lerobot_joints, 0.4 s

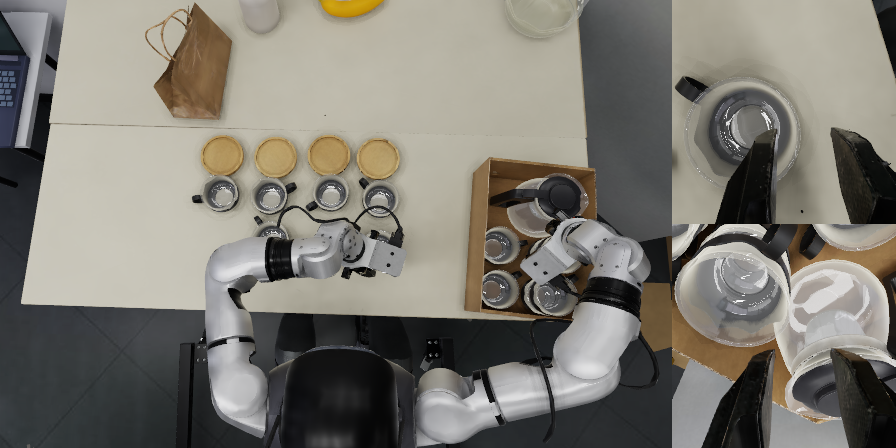R joints -117 -88 130 36 -16 -56 40, 271 -380 141, 21 -20 -96, 69 72 0, 26. L joints -80 27 -63 -13 -27 64 -56, 212 -59 80, -16 -43 -89, -95 30 3, 26. Camera 142 1 896, 18 2 -98, 3 -100 -1
{"right_j1.pos": -116.6, "right_j2.pos": -87.8, "right_j3.pos": 130.0, "right_j4.pos": 36.2, "right_j5.pos": -16.4, "right_j6.pos": -55.7, "right_j7.pos": 40.1, "right_grip.pos": 32, "left_j1.pos": -79.6, "left_j2.pos": 26.9, "left_j3.pos": -63.5, "left_j4.pos": -12.5, "left_j5.pos": -27.0, "left_j6.pos": 63.6, "left_j7.pos": -55.8, "left_grip.pos": 32}

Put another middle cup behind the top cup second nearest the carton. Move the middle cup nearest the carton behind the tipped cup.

{"right_j1.pos": -112.3, "right_j2.pos": -85.8, "right_j3.pos": 130.2, "right_j4.pos": 42.0, "right_j5.pos": -23.1, "right_j6.pos": -59.7, "right_j7.pos": 29.4, "right_grip.pos": 33, "left_j1.pos": -80.2, "left_j2.pos": 26.5, "left_j3.pos": -63.2, "left_j4.pos": -12.9, "left_j5.pos": -26.6, "left_j6.pos": 63.7, "left_j7.pos": -55.3, "left_grip.pos": 32}
